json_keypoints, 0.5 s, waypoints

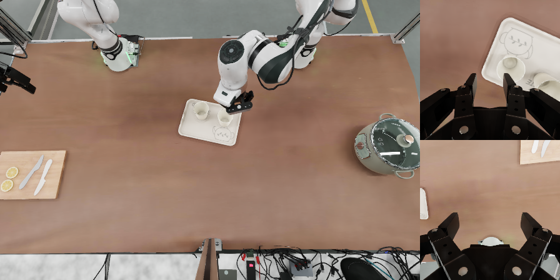R 503 -565 488, -3 2 -100, -9 -100 -2, 88. L 429 129 231, -4 15 -99, 15 -98 -15, 42. Camera 862 20 1039, -33 -1 -94, 0 100 -1
{"right": {"points": [506.8, -567.6, 607.7, 507.7, -511.6, 488.6, 498.3, -619.2, 486.9]}, "left": {"points": [434.4, 111.1, 349.6, 433.7, 98.7, 226.4, 424.4, 158.9, 235.8]}}

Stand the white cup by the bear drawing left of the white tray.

{"left": {"points": [414.3, 31.8, 243.1, 416.5, 20.3, 119.8, 406.4, 80.6, 129.5]}}
